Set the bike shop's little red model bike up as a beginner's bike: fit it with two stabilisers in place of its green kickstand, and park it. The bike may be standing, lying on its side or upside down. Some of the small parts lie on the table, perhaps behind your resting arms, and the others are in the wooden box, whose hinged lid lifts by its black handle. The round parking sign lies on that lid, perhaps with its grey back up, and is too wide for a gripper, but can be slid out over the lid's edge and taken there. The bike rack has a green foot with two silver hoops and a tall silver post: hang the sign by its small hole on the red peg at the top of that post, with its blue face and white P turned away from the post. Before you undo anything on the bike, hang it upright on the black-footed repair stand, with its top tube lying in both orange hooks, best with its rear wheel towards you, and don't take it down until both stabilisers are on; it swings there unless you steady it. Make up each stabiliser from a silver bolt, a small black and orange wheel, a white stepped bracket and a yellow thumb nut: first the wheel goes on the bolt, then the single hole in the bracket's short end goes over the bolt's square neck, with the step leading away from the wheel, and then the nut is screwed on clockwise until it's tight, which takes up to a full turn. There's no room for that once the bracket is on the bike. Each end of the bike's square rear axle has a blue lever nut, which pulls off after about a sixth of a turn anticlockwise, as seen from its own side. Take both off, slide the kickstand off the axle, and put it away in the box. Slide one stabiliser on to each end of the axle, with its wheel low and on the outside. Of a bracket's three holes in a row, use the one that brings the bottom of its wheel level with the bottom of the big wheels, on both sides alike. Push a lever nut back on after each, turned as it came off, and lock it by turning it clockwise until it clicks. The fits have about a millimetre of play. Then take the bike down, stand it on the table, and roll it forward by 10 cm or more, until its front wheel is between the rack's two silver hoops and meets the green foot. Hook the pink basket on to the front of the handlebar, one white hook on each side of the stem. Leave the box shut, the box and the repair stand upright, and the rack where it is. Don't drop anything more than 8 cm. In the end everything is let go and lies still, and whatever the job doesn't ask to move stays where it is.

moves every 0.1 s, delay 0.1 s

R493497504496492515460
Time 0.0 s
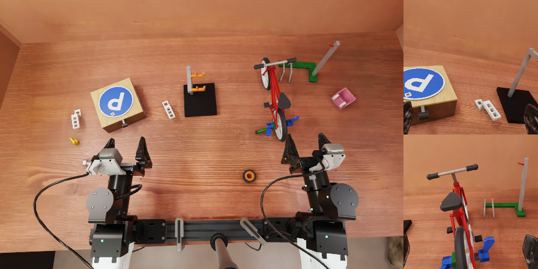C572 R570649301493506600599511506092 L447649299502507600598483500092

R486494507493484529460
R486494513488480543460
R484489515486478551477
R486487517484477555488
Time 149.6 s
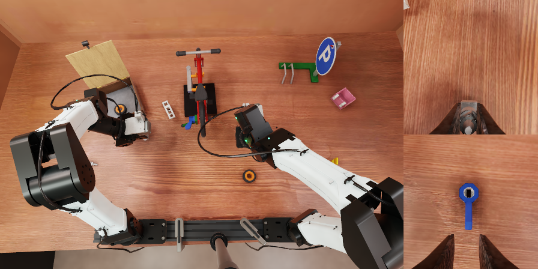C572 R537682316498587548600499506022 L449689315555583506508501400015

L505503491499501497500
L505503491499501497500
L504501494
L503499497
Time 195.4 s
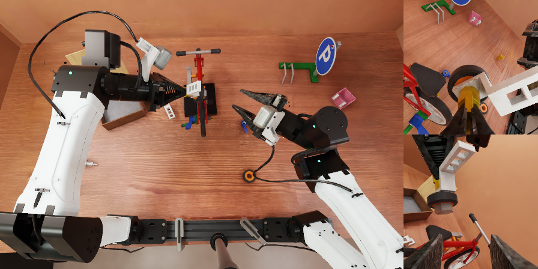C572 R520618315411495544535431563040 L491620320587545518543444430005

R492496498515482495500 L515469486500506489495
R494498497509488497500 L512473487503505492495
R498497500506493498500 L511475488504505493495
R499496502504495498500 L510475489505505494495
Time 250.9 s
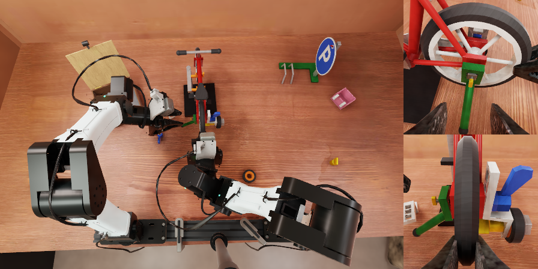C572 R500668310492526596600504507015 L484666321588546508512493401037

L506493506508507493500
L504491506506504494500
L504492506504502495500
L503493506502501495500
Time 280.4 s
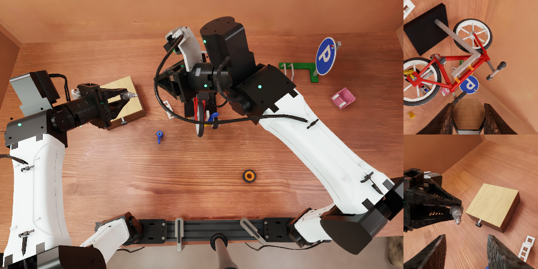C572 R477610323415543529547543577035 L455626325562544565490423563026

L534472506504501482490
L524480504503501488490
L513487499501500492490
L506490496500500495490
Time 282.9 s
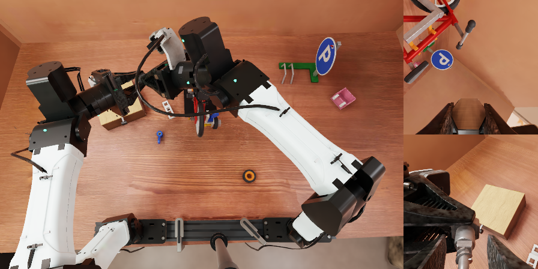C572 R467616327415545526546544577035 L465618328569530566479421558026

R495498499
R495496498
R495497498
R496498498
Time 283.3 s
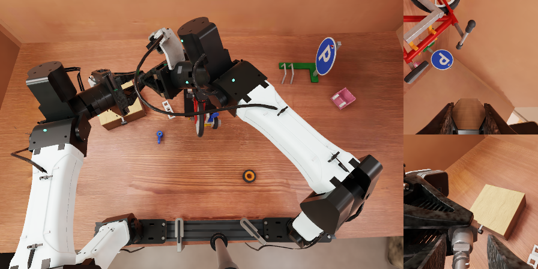C572 R467616327414545526546544577035 L465618328569530566479421558026

R497500498
hold
hold
R500500500500500500466
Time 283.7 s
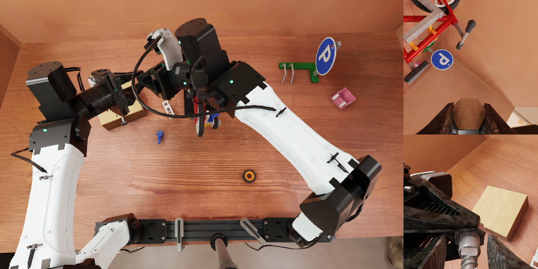C572 R466615326414544526546544577035 L465618328569530566479421558026

R500501500500500500466
R500500499500500500486
R500500499500500500486
R500500499500500500486
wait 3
L500500500500500500516
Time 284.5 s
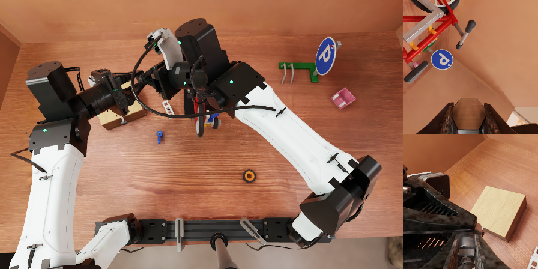C572 R466615327415544527547544576015 L465618328569529566479421558026

L500500500500500500516
L500500500500500500511
hold
L492490494503501501500
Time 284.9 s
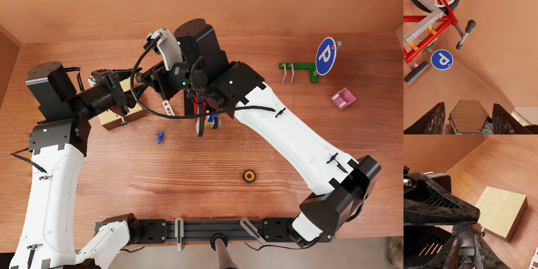C572 R466615326414544527547544577015 L465618328569529566479421558041

L484481487505501501500
L479476483507502502500
L480475480509502502500
R522502511495504496490 L484486481505502502500
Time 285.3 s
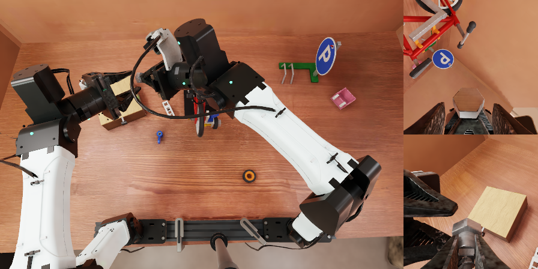C572 R466615326414544527547544577015 L460616324569530566478422559041

R543504521491507493490 L485496481500501500500
R563499532488512490490 L490497489
R573487541489514490490 L495494495504501501500
R575492540491513487490 L499492498505501502500
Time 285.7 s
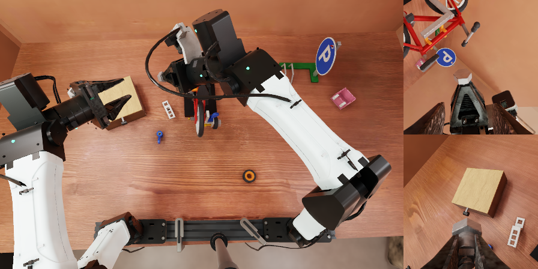C572 R481619331424558528561548563015 L456616319569531565477424561041

R575504539492511484490 L499493498504500501500
R573531525491505478490 L498493499503500501500
R571551513491499475490 L498494499
R560556495496492474490 L498495500
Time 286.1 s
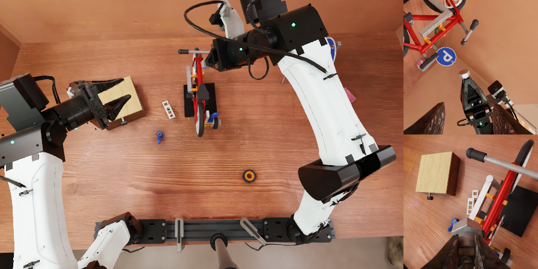C572 R507623340441577526578544545015 L456615319569531565479422559041

R552554483500486475490 L499496500
R547562470499483474490 L500497500
R546557467501482476490 L500498500
R543557466501481476490
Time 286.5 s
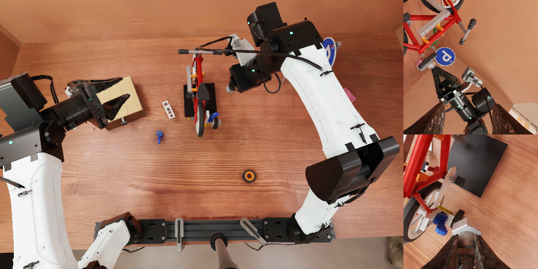C572 R524648332464592513582525552015 L455614319569530566479421558041

R540561464499480475490
R539562466498481476490
R539561468497482477490
R534558470496485480490
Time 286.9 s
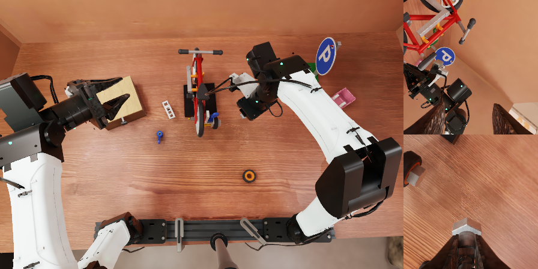C572 R536670322485599504577509564015 L455614319569530566479421558041

R529556472494487483490
R519546481496491488490
R511541489497493493490
R505532496498495496490
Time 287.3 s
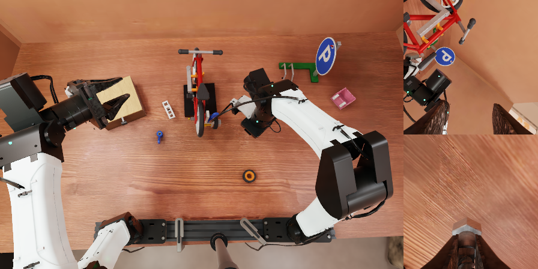C572 R542684317496600501572502569015 L455614319569530566479421558041

R503525498498496497490
R502515497498497498490
R502511494497497498490
R503509492497497498490
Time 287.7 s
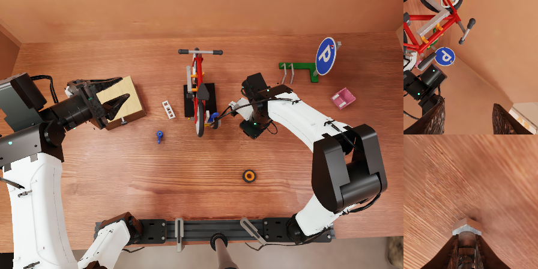C572 R542689318497600503571500570015 L455614319569530566479421558041

R503509492497497498490
R503509492496497498490
R502508492496497498490
R502507493497498498490
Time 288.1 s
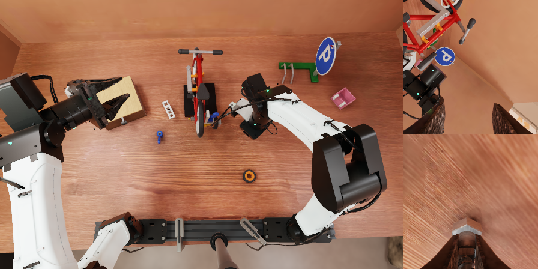C572 R542690318498600502570500571015 L455614319569530566479421558041

R502505494498498499490
R502503497
hold
hold
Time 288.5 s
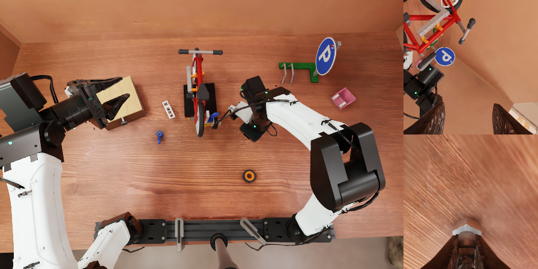C572 R542691316499600501569500572015 L455614319569530566479421558041

hold
R500500500500501500520
R500500500500501500520
R500500500500501500516
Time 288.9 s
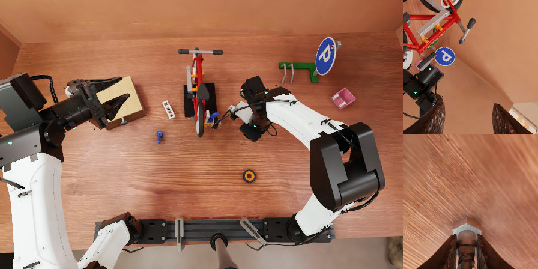C572 R542691316499600501569500573033 L455614319569530566479421558041

hold
R498481503502500502500
R495463507504500503500
R495451505504497504530
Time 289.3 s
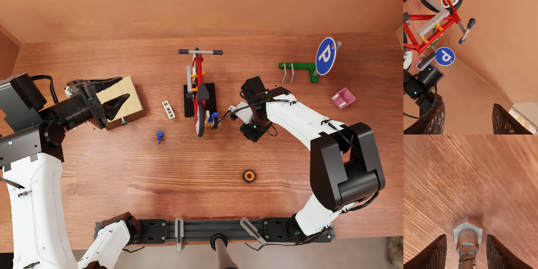C572 R543691314501600496569502573034 L455614319569530566479421558041

R493441509508495506530
R500448481504489506515
R506459453498485506500
R501477436498484505500
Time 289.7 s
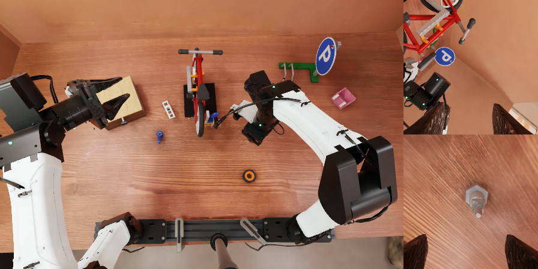C572 R545677307500600495563504577064 L455614319569530566479421558041

R492492431500485505500
R482505441505488503500
R479511452508492502500
R481513468507495502500
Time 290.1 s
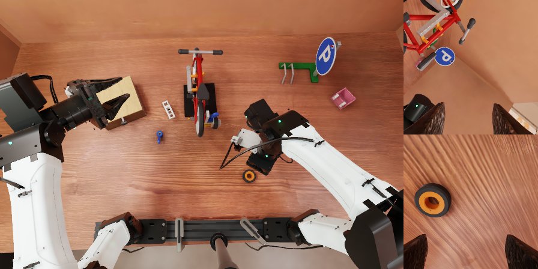C572 R542679285500600496548504588064 L455614319569530566479421558041

R487512475504497500500
R493506489503500500500
R496500496503501501500
R498496502504502502500
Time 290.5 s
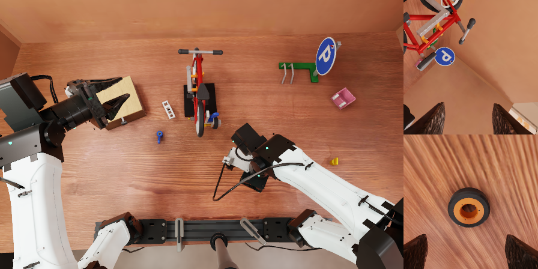C572 R539683279501600497544502590064 L455614319569530566479421558041

R498495502504502502500
R498495502504502502500
R497495502503502502500
R498496502502501502500
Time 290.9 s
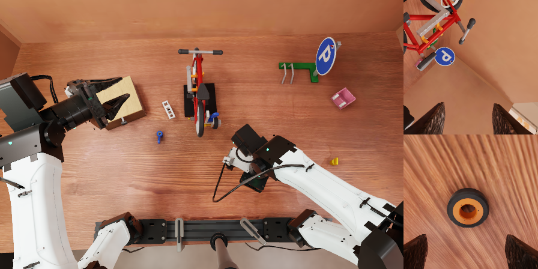C572 R539682279501600498545501589064 L455614319569530566479421558041

R499498501
R499498501
hold
hold
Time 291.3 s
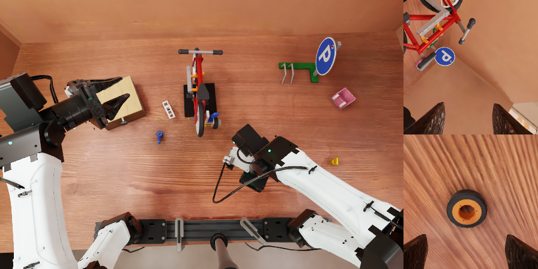C572 R539682279500600500545500589064 L455614319569530566479421558041

hold
R499509499
R499517499498500500500
R501524496497500499500
R502528495496500498500
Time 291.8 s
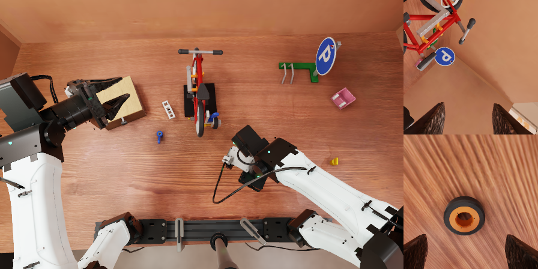C572 R538684280498600502545499589064 L455614319569530566479421558041

R503526494496500497500
R503522494496500497500
R502517496498500499500
R501515497
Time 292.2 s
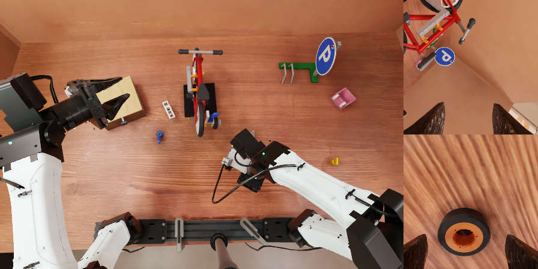C572 R538691280499600501546500589064 L455614319569530566479421558041

R502511497
R502508496497500498500
R502506496
R502505496
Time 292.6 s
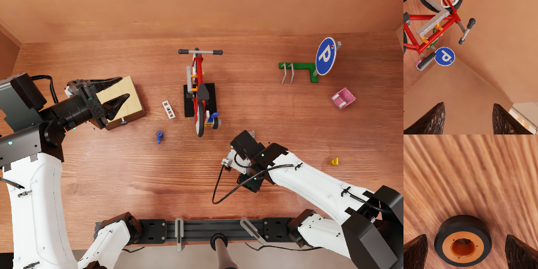C572 R538693280498600502546499589064 L455614319569530566479421558041

R502505496
R502505496
R501504497
R501503498
R500501498
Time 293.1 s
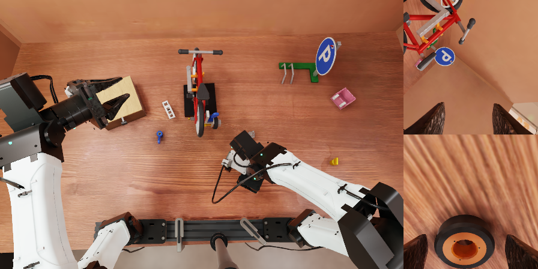C572 R539694280499600500546500589064 L455614319569530566479421558041

hold
hold
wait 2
R500500500500500500474
R500500500500500500474
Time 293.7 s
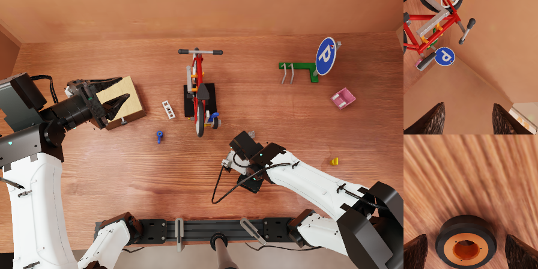C572 R539694279500600500546500589058 L455614319569530566479421558041

R500500500500500500487
R500500500500500500495
R498487504502500501495
R496474507504500502495
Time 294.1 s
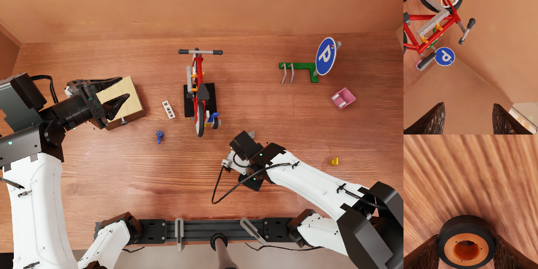C572 R539694279500600499546501589043 L455614319569530566479421558041

R498462519504502502505
R497452535505504504500
R499456559506508504500
R504462572506511503500
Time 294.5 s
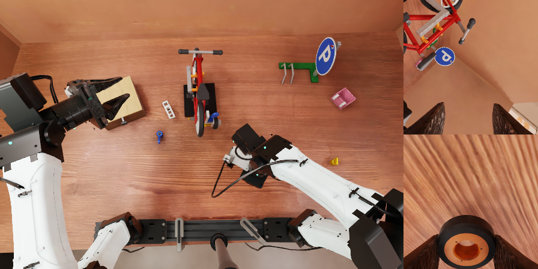C572 R540683284501600498551501586043 L455614319569530566479421558041

R506471576504511502500
R509475572502511501500
R506480564503509501500
R503483558503508501500
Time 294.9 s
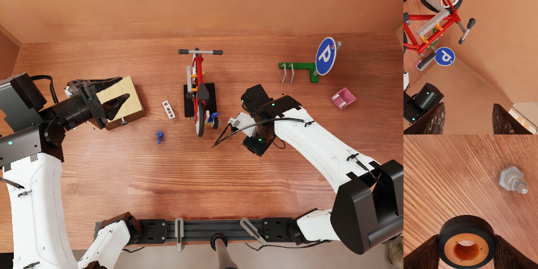C572 R542677307500600499564501577043 L455614319569530566479421558041

R501496539503505501500
R501508525502502501500
R501507513
R502503511
